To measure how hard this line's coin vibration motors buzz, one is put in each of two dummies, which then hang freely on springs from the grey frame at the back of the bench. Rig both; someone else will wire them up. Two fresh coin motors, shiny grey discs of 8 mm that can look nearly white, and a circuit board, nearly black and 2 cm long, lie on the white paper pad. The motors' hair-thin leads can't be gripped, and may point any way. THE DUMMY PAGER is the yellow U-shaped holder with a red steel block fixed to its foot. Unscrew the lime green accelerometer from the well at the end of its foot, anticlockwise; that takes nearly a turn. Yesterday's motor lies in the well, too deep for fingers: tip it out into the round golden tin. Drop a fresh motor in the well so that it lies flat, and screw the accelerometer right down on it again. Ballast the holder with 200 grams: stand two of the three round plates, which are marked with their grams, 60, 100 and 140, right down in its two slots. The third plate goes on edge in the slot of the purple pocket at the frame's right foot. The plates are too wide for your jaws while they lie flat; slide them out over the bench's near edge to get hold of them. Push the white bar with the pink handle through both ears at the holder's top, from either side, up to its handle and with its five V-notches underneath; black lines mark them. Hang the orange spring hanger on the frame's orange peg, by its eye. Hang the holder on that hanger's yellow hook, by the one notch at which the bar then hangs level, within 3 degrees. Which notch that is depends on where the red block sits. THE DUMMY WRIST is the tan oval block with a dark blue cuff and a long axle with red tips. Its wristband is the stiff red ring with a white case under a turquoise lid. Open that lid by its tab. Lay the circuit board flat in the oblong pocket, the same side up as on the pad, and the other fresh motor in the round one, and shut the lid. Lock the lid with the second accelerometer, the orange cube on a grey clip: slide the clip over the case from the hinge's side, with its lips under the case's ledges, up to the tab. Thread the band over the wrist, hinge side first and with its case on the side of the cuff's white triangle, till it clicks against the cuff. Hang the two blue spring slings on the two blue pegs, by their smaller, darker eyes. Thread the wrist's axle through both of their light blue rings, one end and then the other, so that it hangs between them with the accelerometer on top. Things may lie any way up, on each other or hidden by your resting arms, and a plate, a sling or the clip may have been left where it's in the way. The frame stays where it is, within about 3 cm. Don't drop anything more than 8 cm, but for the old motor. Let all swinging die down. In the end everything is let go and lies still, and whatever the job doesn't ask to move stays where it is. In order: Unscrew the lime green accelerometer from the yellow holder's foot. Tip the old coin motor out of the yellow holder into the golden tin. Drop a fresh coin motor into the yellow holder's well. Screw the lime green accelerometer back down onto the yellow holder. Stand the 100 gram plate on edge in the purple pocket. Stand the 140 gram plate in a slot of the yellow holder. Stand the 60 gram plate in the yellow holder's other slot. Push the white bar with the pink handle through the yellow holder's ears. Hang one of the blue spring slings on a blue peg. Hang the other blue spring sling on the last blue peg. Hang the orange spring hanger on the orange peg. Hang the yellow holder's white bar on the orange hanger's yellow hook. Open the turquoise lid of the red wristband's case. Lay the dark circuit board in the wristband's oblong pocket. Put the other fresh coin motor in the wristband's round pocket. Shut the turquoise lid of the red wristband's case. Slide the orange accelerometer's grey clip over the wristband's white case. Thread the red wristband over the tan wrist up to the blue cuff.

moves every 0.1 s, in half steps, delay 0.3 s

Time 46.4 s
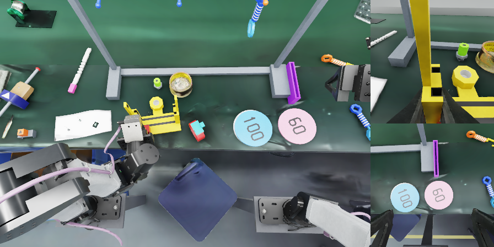C572 R591605307496589546600504500090 L459660305485529594599501516016

L504496501
L504496501
L504496501
L504496501
L504496501500502497522
L504496501501500499522
L504496501501502499519
L501508499496504504500
L497516494493504507500
L497518494493504507500
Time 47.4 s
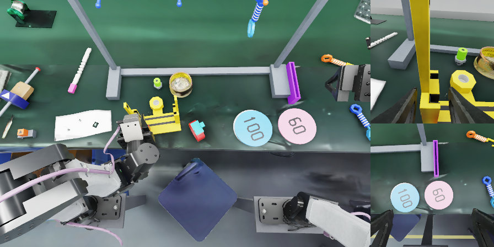C572 R591605307496589546600504500090 L460658306484527595598497517036

L497518494493504507500
L497516494493504507500
L498516496493504507500
L499512499495502506500
L499508499
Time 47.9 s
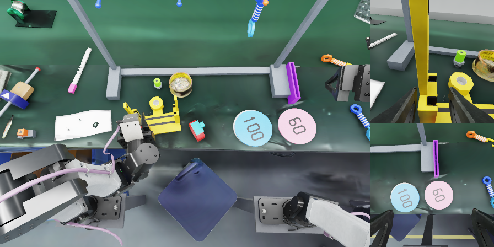C572 R591605307496589546600504500090 L460658306485526595598496517037

L499504499
hold
hold
hold
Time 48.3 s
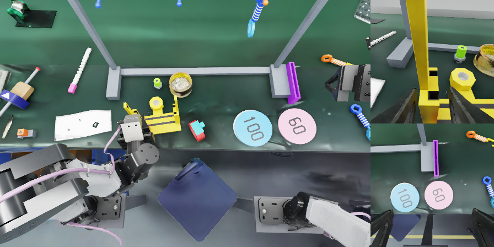C572 R591605307496589546600504500090 L460659306485528595599499516037

hold
L500496494
L501494487
L503492479
L500486473
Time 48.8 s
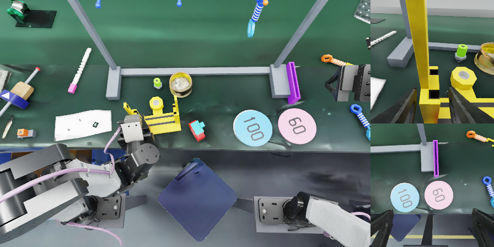C572 R591605307496589546600504500090 L459660305485529595599500516037

L496484469503494497500
L491484468503492497500
L489486468503492500500
L490486469503492500500
